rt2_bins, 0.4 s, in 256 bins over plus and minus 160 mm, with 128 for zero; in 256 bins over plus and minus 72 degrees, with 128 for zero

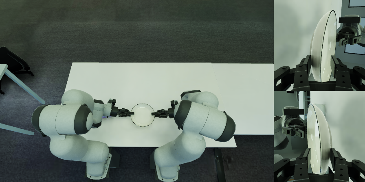R 278 -153 128, -3 96 -28, 0 -28 -96, 34. L 279 19 126, -4 -96 -29, 0 -29 96, 34. Camera -88 -39 1172, 48 2 -88, 3 -100 0

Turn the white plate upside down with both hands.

0 128 123 157 148 127 125 152 128 127 157 108 128 131 152
